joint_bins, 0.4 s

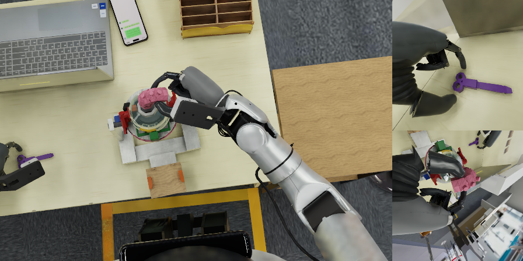R joints -28 -10 38 -88 12 13 4, 407 5 324, 1 96 -28, 100 0 5, 25, tips 67 96 114, 67 124 144, 46 91 76, 21 106 83, 1 113 79. L joints -18 26 -20 -39 -49 5 -24, 358 404 21, 2 -24 -97, -100 -9 0, 55, tips 62 -93 114, 59 -151 127, 32 -104 59, 13 -114 66, -8 -116 61. Camera 140 -43 1233, 20 -2 -98, -12 -99 0

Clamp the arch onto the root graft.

128 128 128 128 128 128 128 0 128 128 128 128 128 128 128 128 128 128 128 128 128 128 128 127 126 128 132 128 131 128 128 128 128 128 128 128 128 128 128 128 128 128 128 128 128 128
